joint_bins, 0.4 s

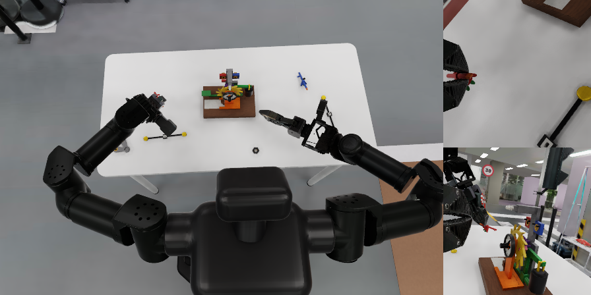R joints -33 -71 63 -111 -132 13 18, 439 -94 204, 50 85 -15, 8 -22 -97, 0. L joints -58 66 -75 -100 -42 -3 -50, 545 314 87, 50 -3 -86, -56 74 -36, 7. Camera -24 57 1250, 30 0 -95, -2 -100 -1

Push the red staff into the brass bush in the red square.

128 128 128 128 128 128 128 0 139 140 132 113 139 136 158 0
